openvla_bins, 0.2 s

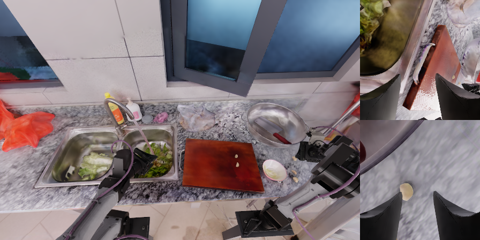R 679 201 833, 13 3 99, 99 8 -13, 43. L -139 202 750, 33 -21 92, 47 -81 -35, 49. Camera 802, -1 -67 -75

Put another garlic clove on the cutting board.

128 128 129 128 128 129 127 128 128 128 128 128 128 146
